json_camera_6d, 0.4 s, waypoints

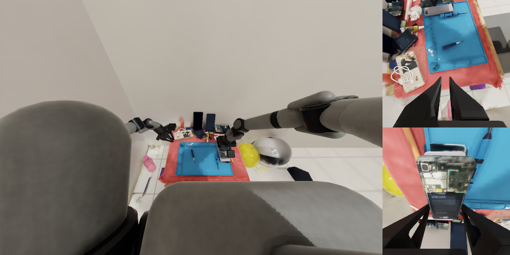R 222 126 735, 0 55 84, -100 4 -2, 68. L -124 82 699, 60 63 49, -18 70 -69, 16. Base. Camera 667, 0 -71 -71
{"right": {"position": [0.222, 0.126, 0.735], "rotation": [0.043, 0.837, -0.546, -0.999, 0.036, -0.023], "gripper": 0.068}, "left": {"position": [-0.124, 0.082, 0.699], "rotation": [0.776, -0.326, -0.541, -0.184, 0.703, -0.687], "gripper": 0.016}, "base": [0.000, 0.000, 0.000]}

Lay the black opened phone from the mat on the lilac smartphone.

{"right": {"position": [0.217, 0.135, 0.738], "rotation": [0.053, 0.836, -0.546, -0.999, 0.042, -0.033], "gripper": 0.061}, "left": {"position": [-0.124, 0.082, 0.699], "rotation": [0.777, -0.323, -0.541, -0.186, 0.703, -0.687], "gripper": 0.016}, "base": [0.000, 0.000, 0.000]}
